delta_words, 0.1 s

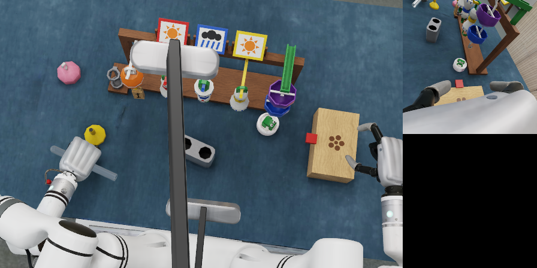R 355 1116 277, -64 57 51, 34 -39 86, 60, tips -4 83 137, -15 134 153, -14 79 81, -30 80 71, -46 83 61. L -311 1337 276, 1 100 2, 42 -2 91, 21, tips -1 92 121, 21 113 146, 18 80 81, 34 81 71, 54 79 71. Camera 1354, 0 97 26, 100 0 0

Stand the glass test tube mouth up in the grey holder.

R right 0 tipaway 0 close 2t500500500i500500500 L right 2 up 34 away 7 ccw 1 tipright 2 close 21i500500500
